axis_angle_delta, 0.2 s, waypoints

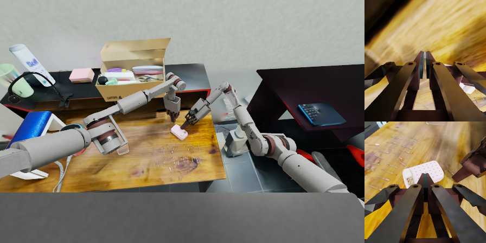R 584 -13 43, -31 63 -71, 90 44 0, 0. L 652 46 21, 0 0 -100, -47 -88 1, 5. Base. Head 0 55. Camera 114 -3 765, 58 -1 -82, 0 -100 1

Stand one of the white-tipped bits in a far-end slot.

right position: -0.2 -0.1 -0.3; rotation: -0.97 -0.10 -0.21 0.3
left position: 0.3 -0.1 2.1; rotation: -0.21 -0.88 0.42 2.0; gripper: 0.3
base: 0.0 0.0 0.0
head: 0.0 -0.1
